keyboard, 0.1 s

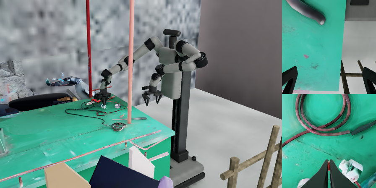R -291 754 1831, 2 100 -1, -90 2 44, 2. L 81 676 1657, -2 100 -1, 83 3 56, 89. Camera 817, 0 34 94, 100 0 0

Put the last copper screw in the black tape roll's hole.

R> r1 x2
